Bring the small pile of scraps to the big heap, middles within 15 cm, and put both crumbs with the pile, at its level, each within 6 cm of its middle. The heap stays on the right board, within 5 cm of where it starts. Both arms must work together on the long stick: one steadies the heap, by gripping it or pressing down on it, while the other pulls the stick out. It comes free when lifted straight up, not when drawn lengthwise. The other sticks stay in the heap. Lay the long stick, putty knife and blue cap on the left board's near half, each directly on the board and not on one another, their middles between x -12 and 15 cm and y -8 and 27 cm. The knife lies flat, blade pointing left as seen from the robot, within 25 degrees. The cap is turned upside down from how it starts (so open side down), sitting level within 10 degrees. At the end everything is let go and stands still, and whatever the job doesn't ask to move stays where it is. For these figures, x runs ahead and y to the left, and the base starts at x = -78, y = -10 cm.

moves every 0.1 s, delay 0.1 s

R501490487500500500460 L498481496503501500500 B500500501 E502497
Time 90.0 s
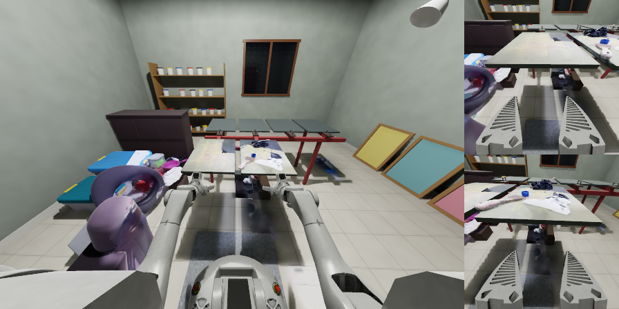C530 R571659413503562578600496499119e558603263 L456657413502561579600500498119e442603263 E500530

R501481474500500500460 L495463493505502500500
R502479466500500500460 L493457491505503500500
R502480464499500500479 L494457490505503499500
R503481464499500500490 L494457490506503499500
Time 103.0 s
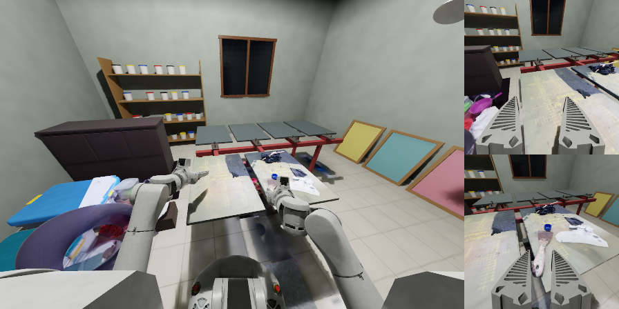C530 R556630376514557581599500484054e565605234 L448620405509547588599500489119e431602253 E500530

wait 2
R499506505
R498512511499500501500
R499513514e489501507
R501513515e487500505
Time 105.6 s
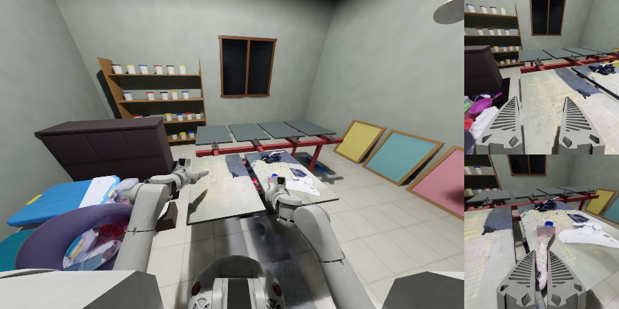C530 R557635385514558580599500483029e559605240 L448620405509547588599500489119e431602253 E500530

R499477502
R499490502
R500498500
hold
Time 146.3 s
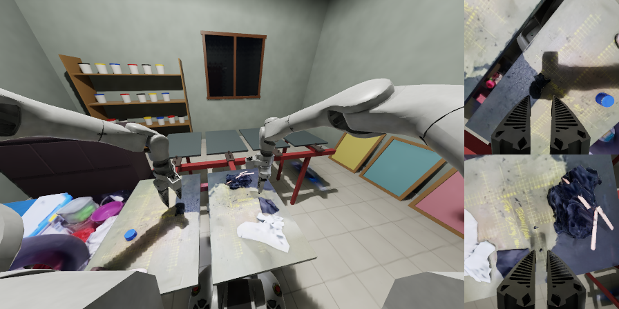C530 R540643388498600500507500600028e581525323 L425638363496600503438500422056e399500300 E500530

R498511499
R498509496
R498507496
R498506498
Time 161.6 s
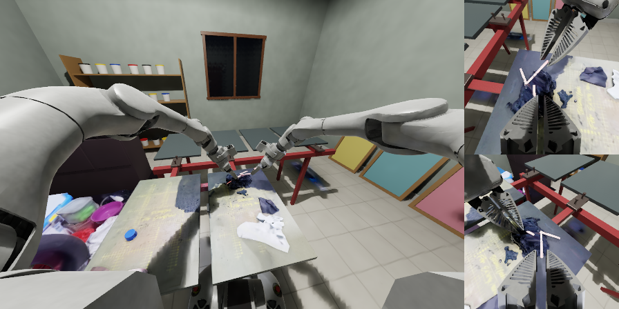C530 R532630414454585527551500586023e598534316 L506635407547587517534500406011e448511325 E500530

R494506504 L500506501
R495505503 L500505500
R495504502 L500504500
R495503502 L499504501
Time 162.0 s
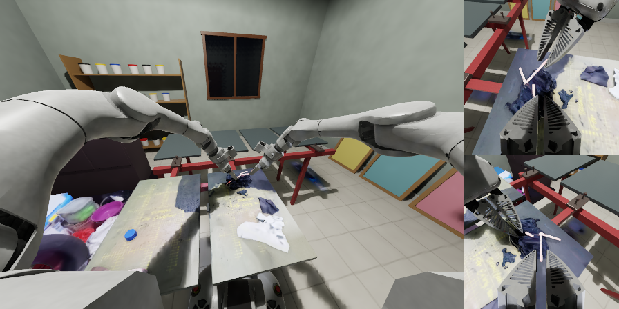C530 R530632415454585527551500586023e597535317 L507636407547587517534500406011e448512325 E500530

R496503502 L499503501
R496503501 L499503501
R496502500 L499503501
R497501500 L499504501
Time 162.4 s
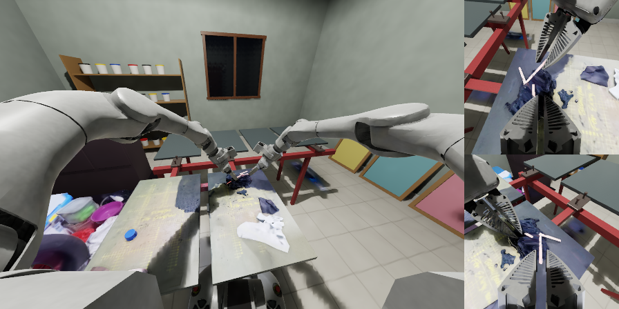C530 R529632415454585527551500586023e595536317 L507636407547586517534500406011e448513325 E500530

R498501501 L499504501
L499505501
L499505501
L499504501
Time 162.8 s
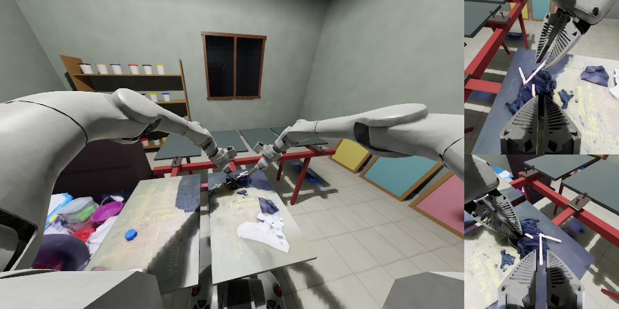C530 R529632416454585527551500586023e595536317 L507636407548586517534500406012e448513325 E500530

L498504501
L498505501
L498504501
L498504501
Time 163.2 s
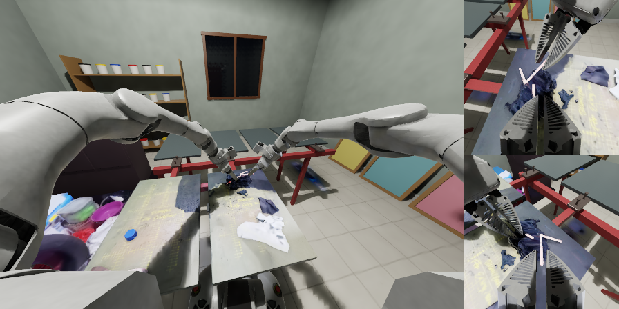C530 R529632416454585527551500586023e595536317 L507636408547586517534500406012e448513325 E500530

L499504501
L499504501
L499504501
L498505501
L498505501
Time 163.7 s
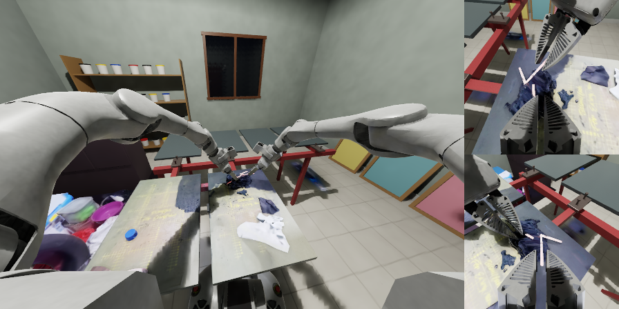C530 R529632416454585527551500586023e595536317 L507636408548586517534500406012e449513325 E500530

L498504501
L498504501
R500501500501500500495 L498504501
R500501500501500500495 L498504501
R500500500500500500490 L498504501
R500500501500500500491 L498504501
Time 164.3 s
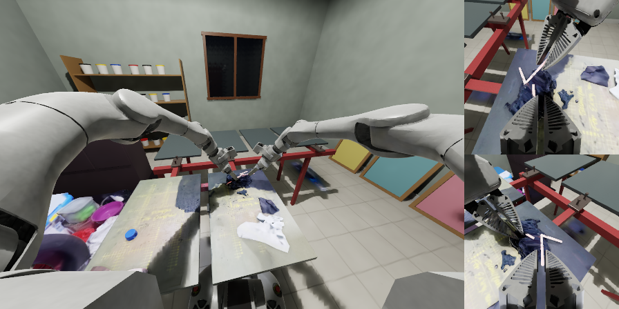C530 R529633415454585527551500586014e596536317 L507636408548586517534500406012e449513325 E500530

R501500501500500500494 L498504501
R500500501500500500495 L498504501
R500500500500500500495 L498504501
L498504501
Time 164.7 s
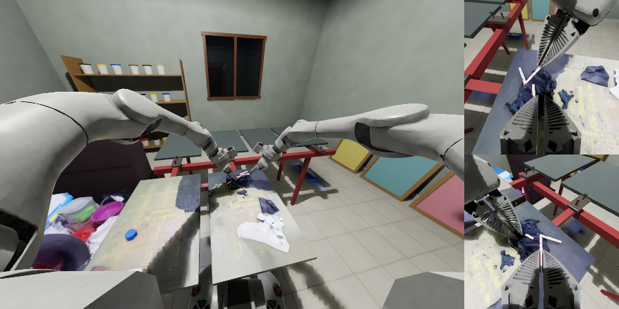C530 R529633416454584528551499586005e596535317 L507636408548586517534500406012e449513325 E500530

R499489499 L498505501
R500478499 L497505501
R501471501500500500505 L497504501
R501470502 L497504501
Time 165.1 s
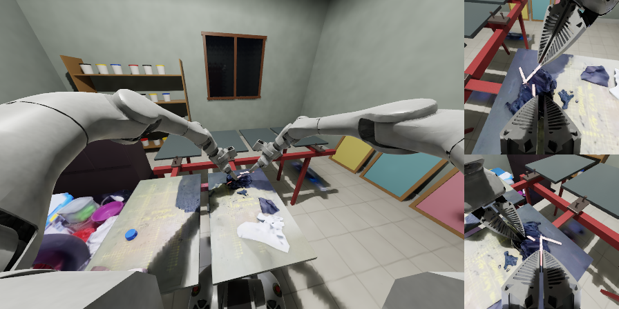C530 R529624415454584527551500586005e597531317 L507636408548586517534500406012e449513325 E500530

R501470502 L497505500
R501470501 L497505500
R501482501 L497504501
R501494502 L497504501
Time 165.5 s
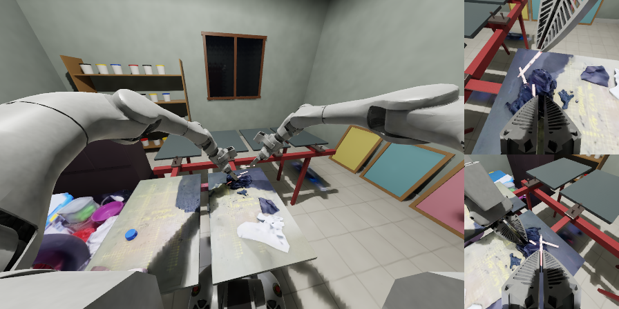C530 R528615415454584528551499586005e598527316 L507636408548586517534500406012e448513325 E500530

L497504501
L497505501
L497505500
L497504500
L497504501
L497505501
L497505500
L497504500
L497504501
L497505501
L497505500
L493487503
L490469506
L480461514501499497540
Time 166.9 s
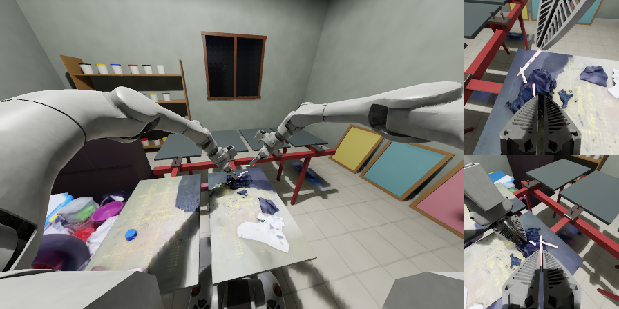C530 R529615415454584528551500586005e598526316 L505629409548586517533499406021e445510324 E500530

L472462519503499493540
L467464522504500492530
L468464522504500492513
L468465522504499492506
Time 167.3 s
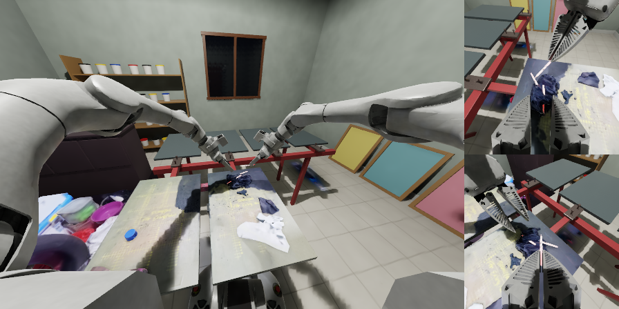C530 R529615415454584528551499586005e598526316 L494614416558579520533499406058e438507323 E500530

L467465522504499492500
L480479514503499495500
L492496506
hold
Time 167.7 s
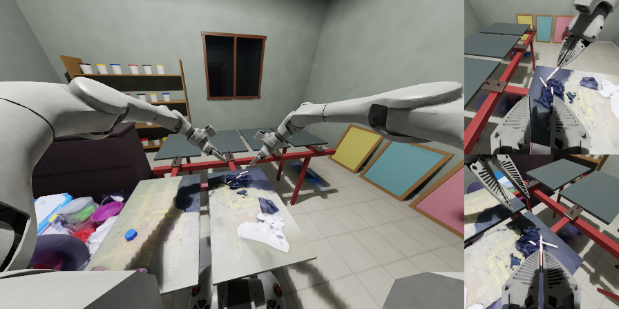C530 R529615415454584528551499586005e598526317 L487607420562575523535500406058e434508322 E500530

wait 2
R490502497500498500500e498500502
R462506489502492501500e492499505
R425513474504485502500e484498509
R393517455505479504500e476496512
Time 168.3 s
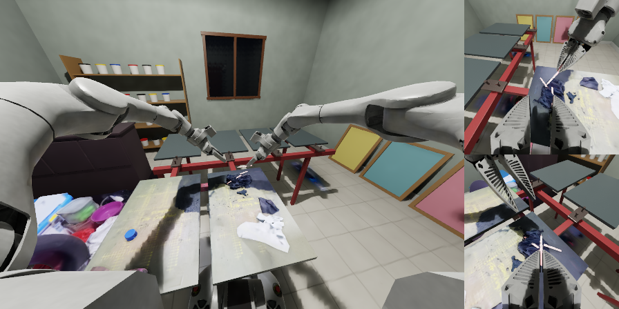C530 R515618411451583526543497590005e594526318 L487607420562575523534500406058e434508322 E500530

R376520433505475506500e470495513
R374522412504474508500e466495513
R383523395501476510500e464494511
R401522387498480510500e464494509
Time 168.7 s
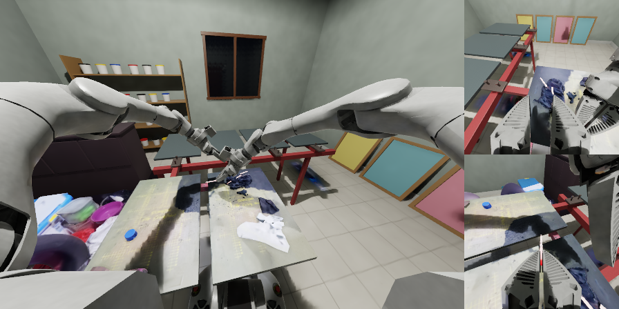C530 R467628380437576512512494599005e582524322 L487607420562575523534501406058e434508322 E500530

R424519391497484508500e466495507
R446516402496488507500e470495505
R465512424495492505500e477496503
R481506453497495503500e485498502
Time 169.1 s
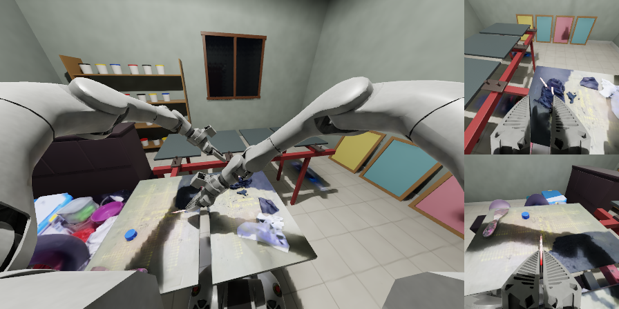C530 R443635341429570497495499600005e571522325 L487607420562575523534501406058e434508322 E500530

R492502480499498501500e494499501
R498500493
R499499497
R498499497
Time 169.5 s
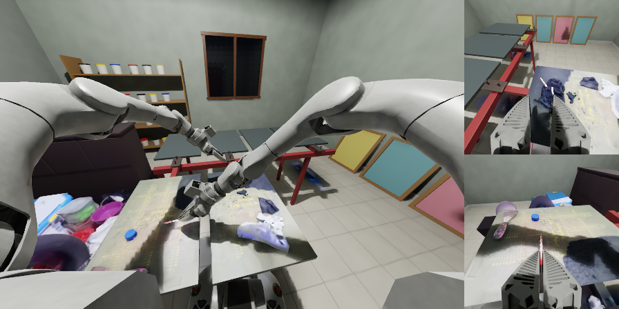C530 R442636338429570496494499600005e569522325 L487607420562575523534501406058e434508322 E500530

R498499498
R499499498
R499500498
hold
hold
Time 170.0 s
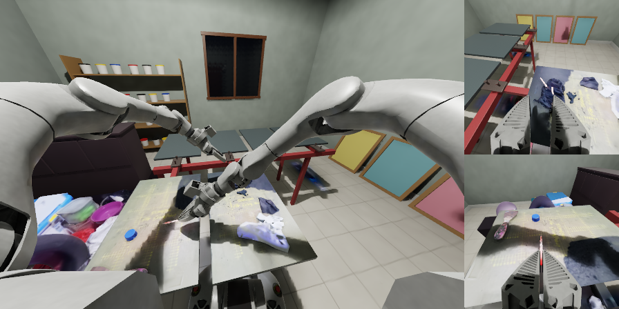C530 R442635338428570496494499600005e570525325 L487607420562575523534501406058e434508322 E500530

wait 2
R500509500499499507500
R499517500498499514500
R503522500497500514500
R501519498497501512500
R501516499498501506500
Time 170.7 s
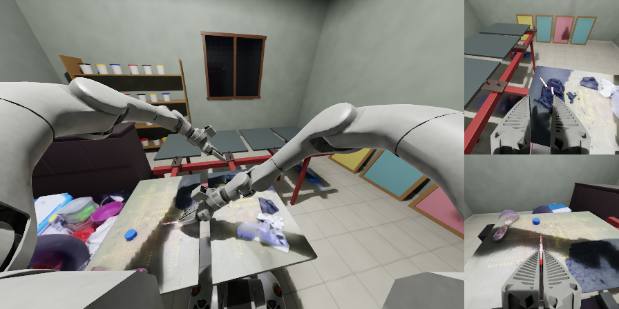C530 R441640338417555494493500600005e574536324 L487607420562575523534501406058e434508322 E500530

R502514498
R502510499
R502509498
R502507498500499500536
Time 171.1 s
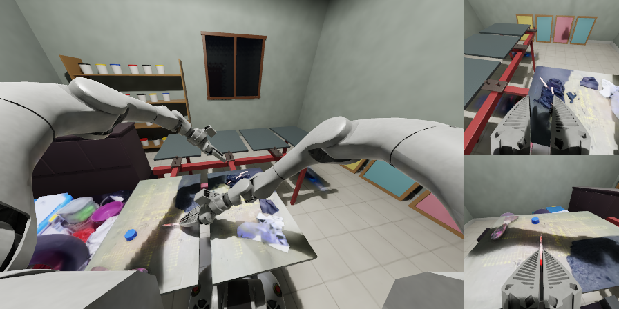C530 R441644338416554494494501600005e575541323 L487607420562575523534501406058e434508322 E500530

R502505498500499500536
R502504498500499500520
R502504498
R502486499
